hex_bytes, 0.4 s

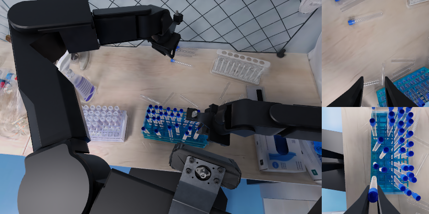R 101 543 172, -44 89 10, 17 -3 99, 11. L 10 547 475, 21 98 3, 79 -15 -59, 31. Base. Camera 722, -3 91 42, 100 4 0

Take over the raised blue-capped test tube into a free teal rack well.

7FC7FF7FE7FB7F9805FFF7FD8047E97FF816813AE8800800800
